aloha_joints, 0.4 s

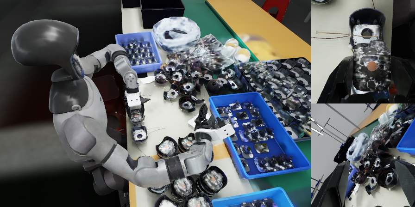R joints -50 -38 0 35 76 53 34, 407 -113 198, 61 79 -2, 47 -38 -79, 55. L joints -73 60 -60 -44 -64 65 -25, 166 22 100, -9 -47 -88, -99 17 1, 42. Camera 105 -407 697, 21 61 -77, 94 -33 0
[-1.281, 1.039, -1.047, -0.762, -1.108, 1.135, -0.441, 0.51, -0.866, -0.667, -0.002, 0.608, 1.328, 0.934, 0.600, 0.68]

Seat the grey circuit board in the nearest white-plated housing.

[-1.281, 1.039, -1.047, -0.762, -1.108, 1.135, -0.441, 0.38, -1.073, -0.530, 0.127, 0.746, 1.153, 1.084, 0.130, 0.70]
